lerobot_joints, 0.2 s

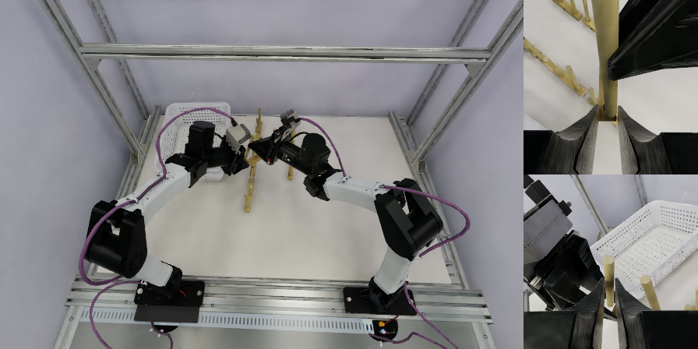R joints 37 101 61 45 -21 24, 372 73 271, 52 85 9, 81 -45 -38, 8. L joints -19 83 59 -9 32 18, 363 100 195, 51 -72 -47, -81 -58 1, 18. Camera -181 15 928, 56 3 -83, 4 -100 -1
{"right_j1.pos": 37.5, "right_j2.pos": 101.0, "right_j3.pos": 60.9, "right_j4.pos": 45.4, "right_j5.pos": -20.7, "right_j6.pos": 23.7, "right_grip.pos": 10, "left_j1.pos": -18.9, "left_j2.pos": 83.0, "left_j3.pos": 59.4, "left_j4.pos": -8.7, "left_j5.pos": 31.8, "left_j6.pos": 17.6, "left_grip.pos": 21}

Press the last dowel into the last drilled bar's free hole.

{"right_j1.pos": 38.8, "right_j2.pos": 101.0, "right_j3.pos": 60.7, "right_j4.pos": 42.1, "right_j5.pos": -16.0, "right_j6.pos": 23.0, "right_grip.pos": 0, "left_j1.pos": -18.9, "left_j2.pos": 83.0, "left_j3.pos": 59.4, "left_j4.pos": -8.7, "left_j5.pos": 31.8, "left_j6.pos": 17.6, "left_grip.pos": 0}
